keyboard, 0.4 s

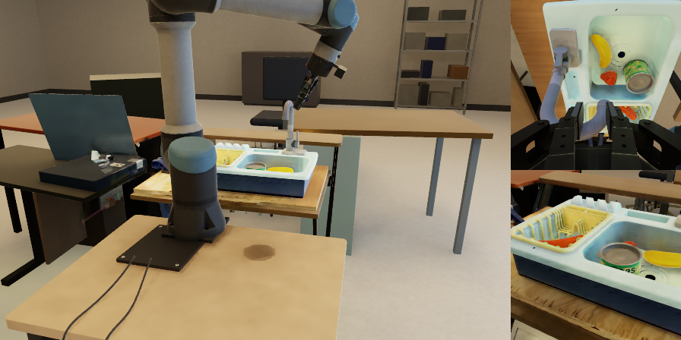R 137 216 1292, -44 89 12, -26 0 -97, 24. Camera 456, 0 32 95, 100 0 0

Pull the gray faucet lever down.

> d6 f15 w11 e1
